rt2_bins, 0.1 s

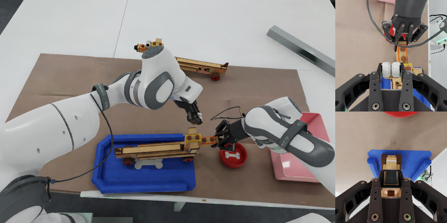R 361 -191 137, -7 59 -80, -99 -13 0, 32. L 409 -110 253, -11 -50 -86, -98 -7 17, 38. Camera 0 -1 975, 51 1 -86, 6 -100 2

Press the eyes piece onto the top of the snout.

0 128 128 128 128 128 128 255 127 126 127 127 128 129 255
